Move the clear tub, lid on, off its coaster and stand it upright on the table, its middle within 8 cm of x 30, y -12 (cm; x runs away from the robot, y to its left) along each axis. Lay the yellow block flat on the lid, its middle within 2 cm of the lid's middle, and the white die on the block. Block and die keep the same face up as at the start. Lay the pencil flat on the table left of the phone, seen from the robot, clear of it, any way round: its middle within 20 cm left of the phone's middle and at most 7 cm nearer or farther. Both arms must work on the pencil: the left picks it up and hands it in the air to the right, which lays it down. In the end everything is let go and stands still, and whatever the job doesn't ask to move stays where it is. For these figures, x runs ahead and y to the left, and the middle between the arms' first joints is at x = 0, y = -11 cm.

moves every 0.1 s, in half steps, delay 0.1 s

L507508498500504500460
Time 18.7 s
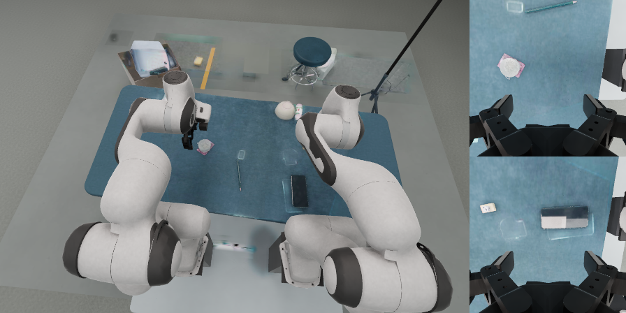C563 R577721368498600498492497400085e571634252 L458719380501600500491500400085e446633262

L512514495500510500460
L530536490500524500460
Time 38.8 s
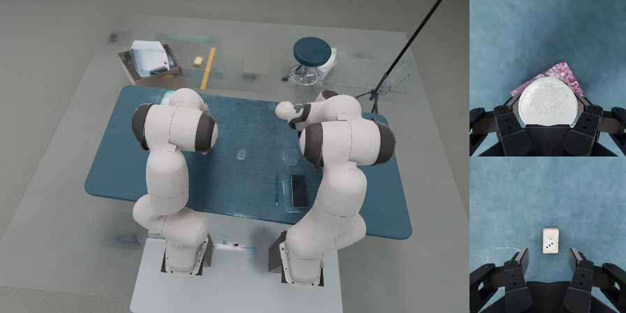C563 R592775416500600502599500512050e569637329 L462788414500600500409500459060e460638339

R507514504 L577420432
R507514504 L610436404
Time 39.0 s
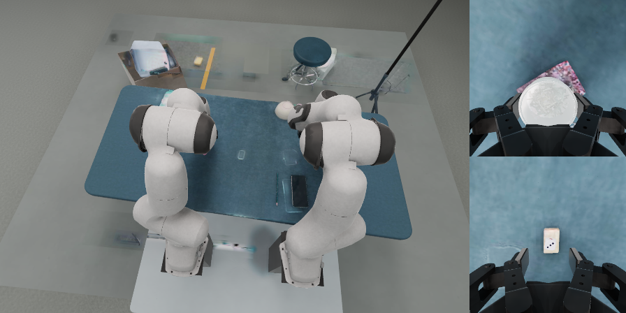C563 R592775415499600501599500513050e569637329 L466783413500600500409500459060e460637335

R507512506 L624456383
R503508505 L626470376
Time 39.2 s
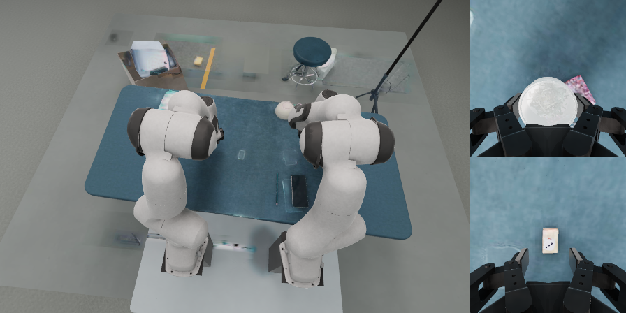C563 R593776416500600500599500512050e569638330 L476781407501600500409500459060e461634330

R499504502 L622476376
L615478385
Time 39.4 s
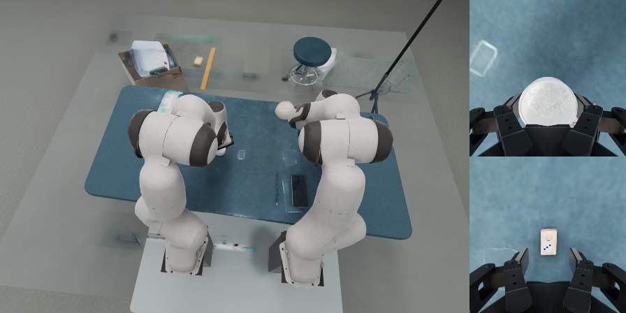C563 R593777416500600500599500513050e569639331 L486781399501600498409500459060e463633327

R498496499 L614478389
R499496498 L601482400
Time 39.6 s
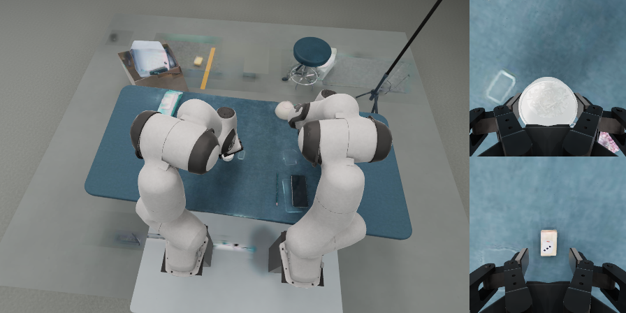C563 R593778416500600500599500513050e569639331 L496781391500600498409500459060e464632324

R499496498 L590488409
R499496498 L559506431
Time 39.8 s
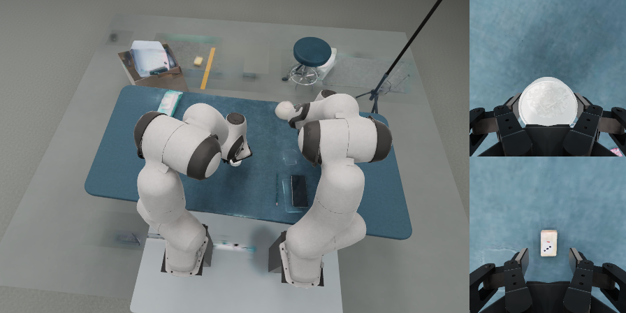C563 R593777416500600500599500513050e569639331 L505781385501600498409500459060e466632322

R499496498 L532524451
R499496498 L506534473
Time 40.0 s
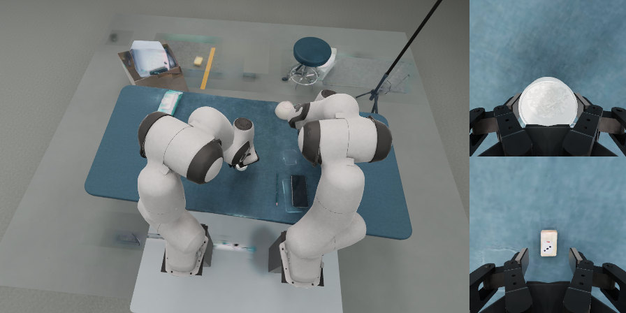C563 R593777416500600500599500513050e569639331 L510782381501600498408500460060e468632322

R499496498 L494540484
R499496498 L491536489
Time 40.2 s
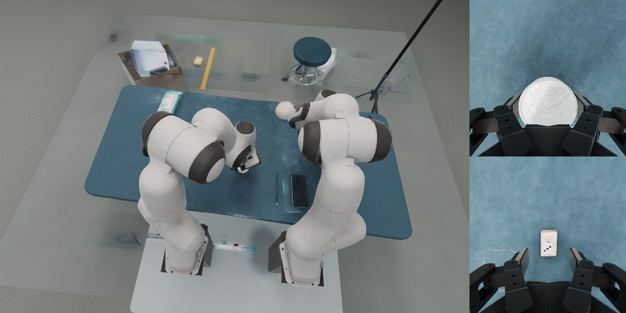C563 R593777416500600500599500513050e569639331 L510785380501600499408500460060e469633323

R499496498 L492528492
R499496498 L496516493
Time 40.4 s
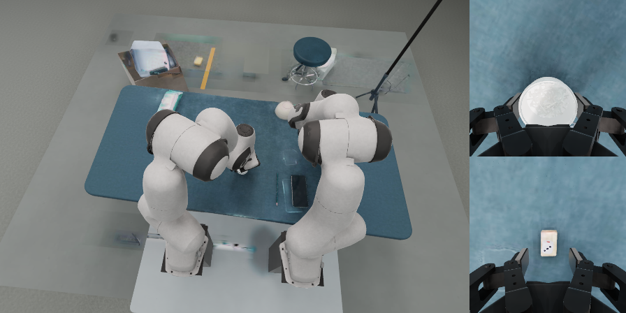C563 R593777416500600500599500513050e569639331 L509788379500600499408500460060e471634325

R499496498 L500508494
R499496498 L501500496
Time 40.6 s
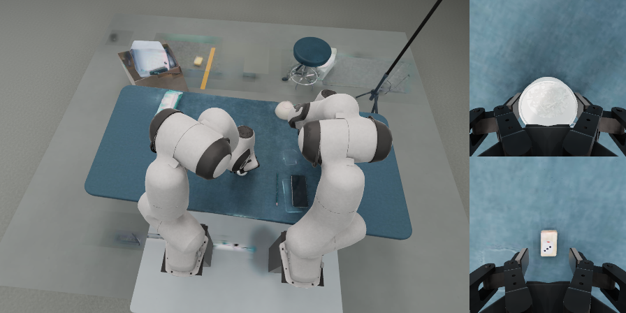C563 R593777417500600500599500513050e569639331 L509790379500600499408500460060e472635326

R499498496 L501496496
R499500496 L499496496
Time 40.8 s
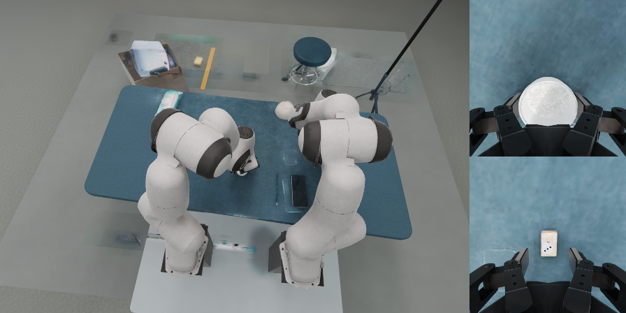C563 R593777417500600500599500513050e569639331 L509790379500600499408500460060e472635326

R501500496 L499496496
R501502496 L499496496
R501502496 L499496496
R501502496 L499496496
L499496496
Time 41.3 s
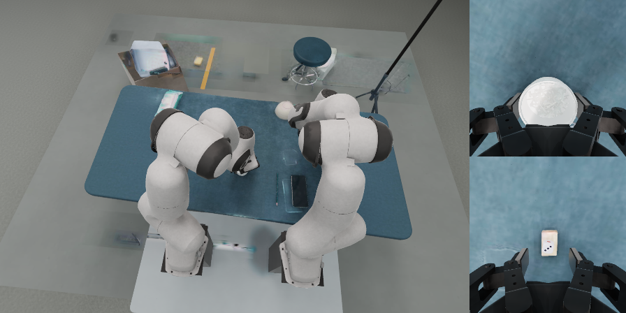C563 R593777416500600500599500513050e569639331 L509790379500600499408500460060e472635326

L499496496
L497496495
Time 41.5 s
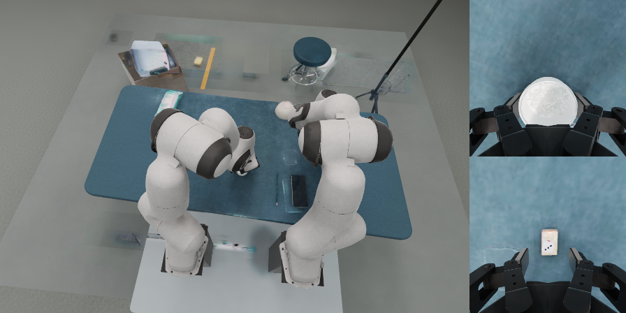C563 R593777416500600500599500513050e569639331 L510790379500600499409500459060e472635326

L497496495
L497496497
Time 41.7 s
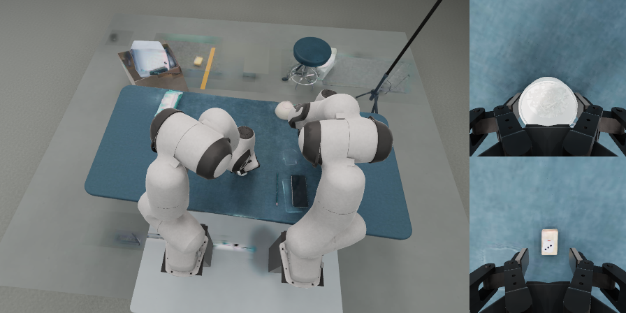C563 R593777416500600500599500513050e569639331 L510790379500600499409500459060e472635326

L499496498
L499496498
R500508500 L499496498502502501525
R500516500 L499496498502502501525
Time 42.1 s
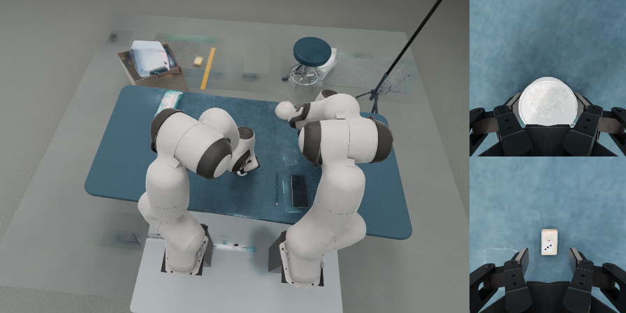C563 R593777416500600500599500513050e569638331 L510790379500600500409500460060e472635326

R500538500501502498500 L499496498500500500525
R501556502 L498496499500500500520
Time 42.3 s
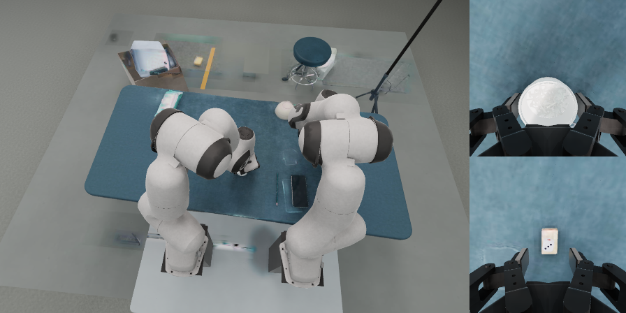C563 R593778415499600499599501512050e569639331 L510790379500600500408500460076e472635326

R502568507501504498500 L498484501500500500509
R504576509 L498474501
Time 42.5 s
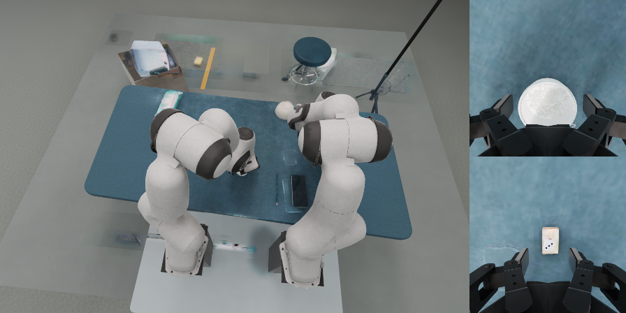C563 R592780414499600500599501510050e569640332 L510789379500600500408500460085e472635325

R505568512 L496444501
R506556514 L492418498
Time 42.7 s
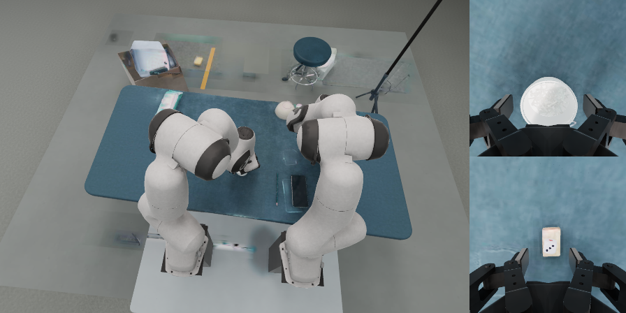C563 R592785414499600499600501509050e569641335 L510787379501600501408501460085e470634324

R505538518 L461394497
R504524522 L433378496
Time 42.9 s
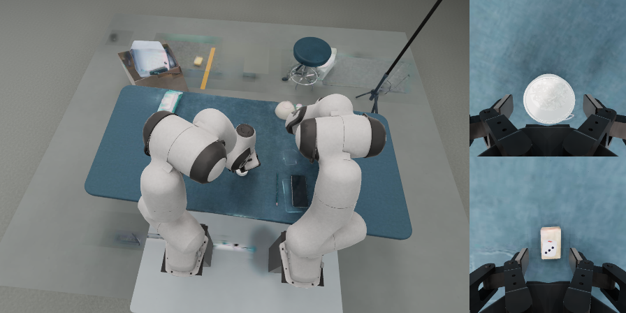C563 R592787413500600499600500509050e568642336 L510781379500600500408500460085e466631319

R504516524 L386406493
R504514524 L351436489
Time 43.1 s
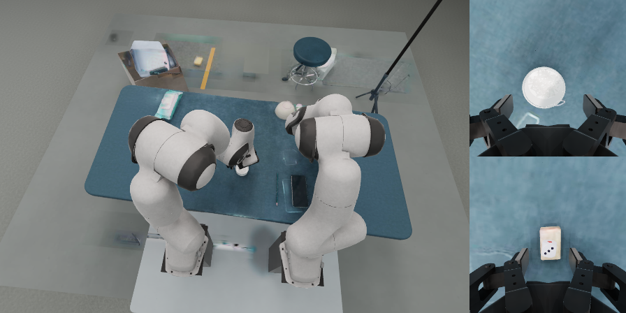C563 R592788413500600499600500509050e568643337 L504773380500600500409500459085e459628313

R502514521 L329470487
R503514513 L323492488
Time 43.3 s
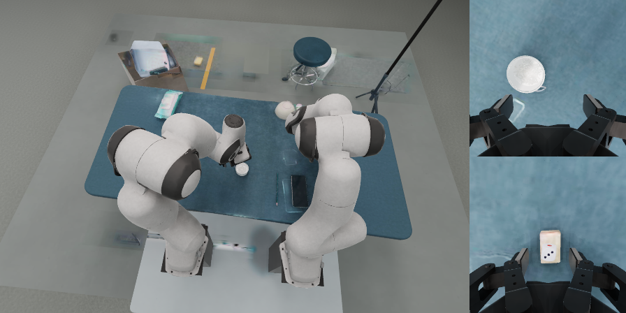C563 R593788415500600500600500510050e568643338 L492769379500600501409500459085e451627307

R502512507 L327498489
R501506502 L334498493
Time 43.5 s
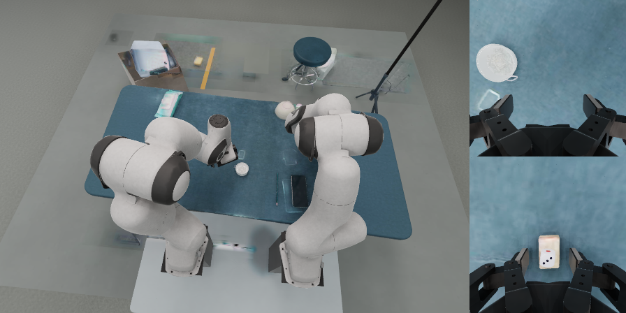C563 R593789416500600500599500510050e568645339 L479769378500600500409500458085e446626302

L354496494
R498494499 L370494497
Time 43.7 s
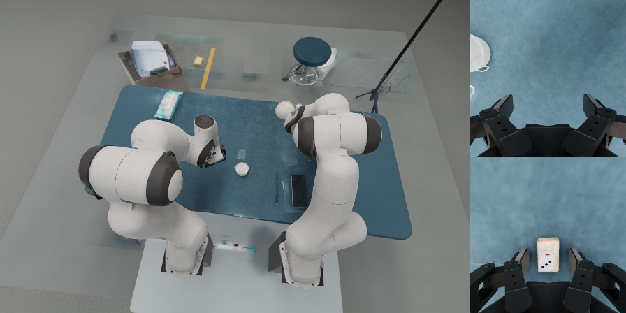C563 R593790416500600499599500510050e568645340 L467770378500600500409500458085e443626299

R499492498 L405494498
R499492498 L432494499
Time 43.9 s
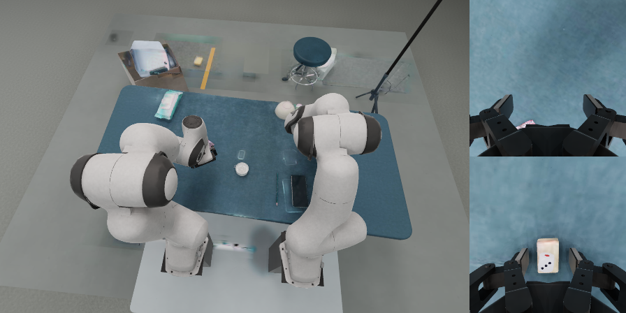C563 R593790416500600499599500510050e568645340 L459769378500600500409500458085e440626297

R499494498 L461496499
R499494498 L477496500
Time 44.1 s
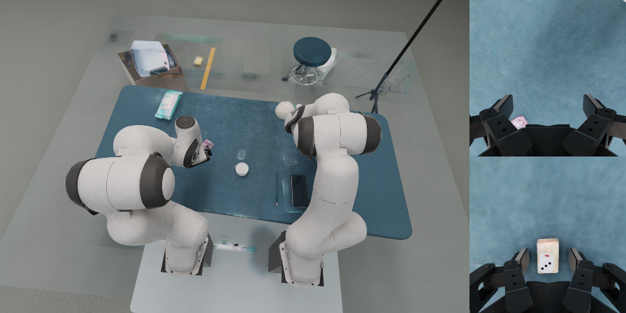C563 R593790416500600499599500510050e568645340 L456769377501600501409501458085e440626296

R499494498 L485498500
R499494498 L487496501
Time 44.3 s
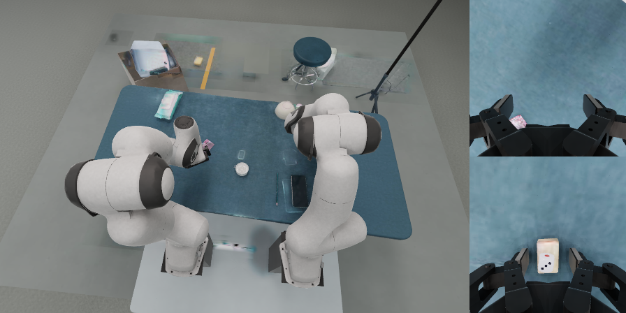C563 R593790417500600500599500510050e568645340 L455769377500600501409501458085e439626295

R499494496 L487496503
R499496496 L487496503
R500498494 L487496503
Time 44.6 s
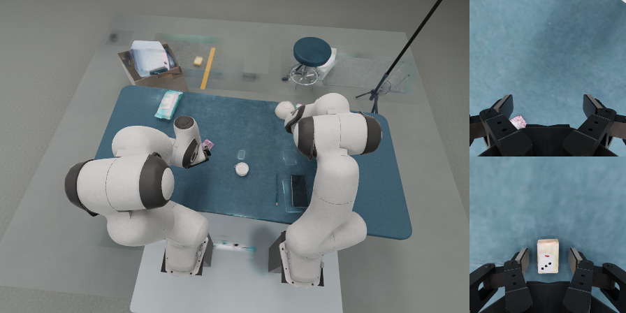C563 R593790417500600500599500510050e568645339 L455769377500600500409501459085e439626295

R500500494 L489496503
R498500491 L493496504
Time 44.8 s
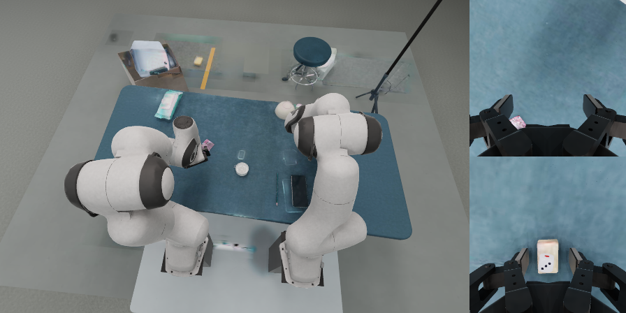C563 R593789417500600500599500510050e568645339 L454769377500600500408500460085e439626295

R498500491 L497496503
R498500493 L501498504
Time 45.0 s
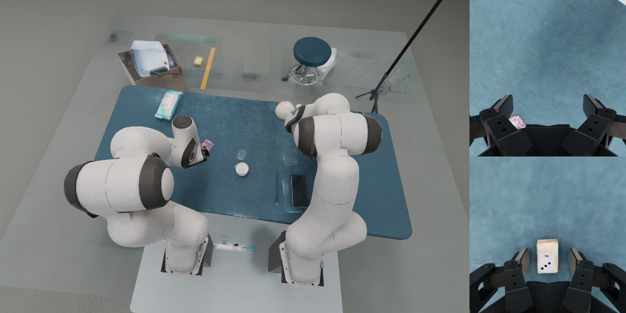C563 R593790417500600500599500510050e568645339 L454769377500600500408500460085e439626295

R497500495
hold
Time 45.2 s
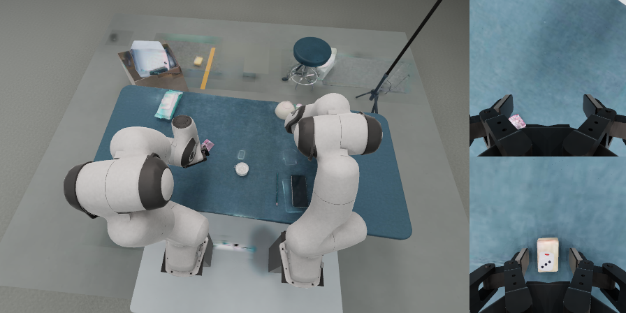C563 R593790416500600500599500510050e568645339 L454769377500600500408500460085e439626295

hold
hold
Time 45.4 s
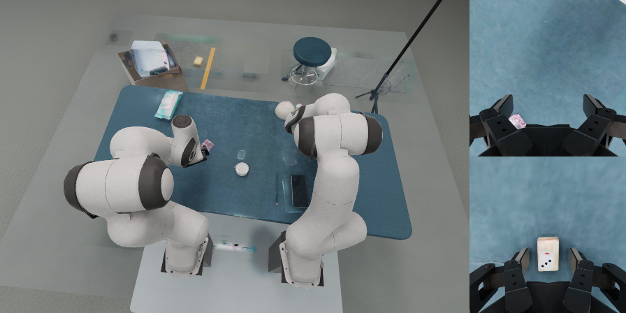C563 R593789416500600500599500510050e568645339 L454769378500600500408500460085e439626295

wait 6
R500500500500500500460
R500500500500500500460
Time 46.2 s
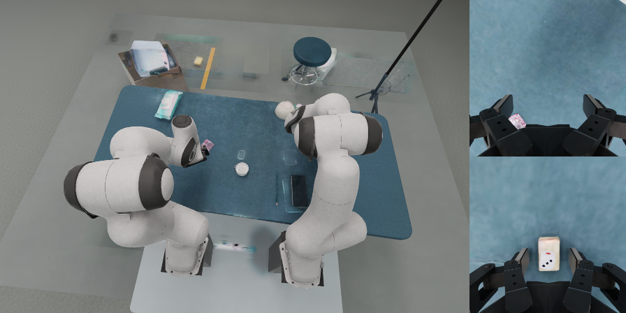C563 R593789416500600500599500510049e568645339 L454769378500600500408500460085e439626295

R500500500500500500460
R500500500500500500466
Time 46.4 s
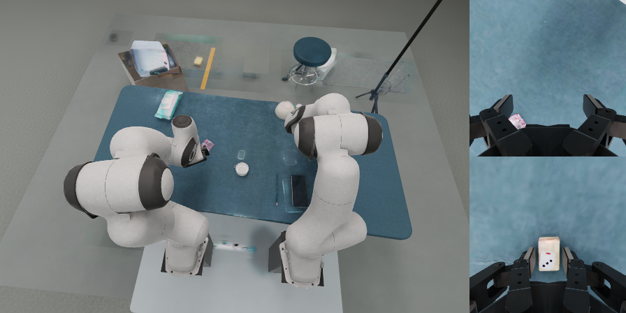C563 R593789416500600500599500510024e568645339 L454769378500600500408500460085e439626295

R501500498500500500476
R501500498500500500476
